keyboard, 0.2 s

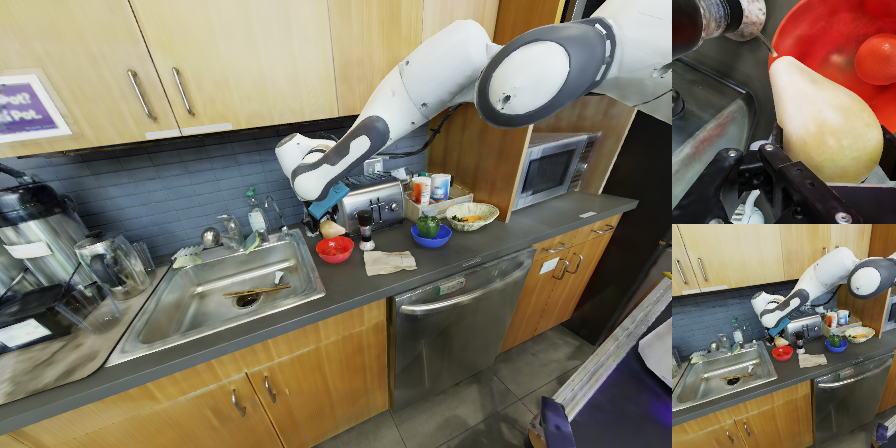R -71 345 691, 18 94 30, -75 33 -58, 66. Camera 600, -5 43 90, 99 12 0

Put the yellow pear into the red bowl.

> x40
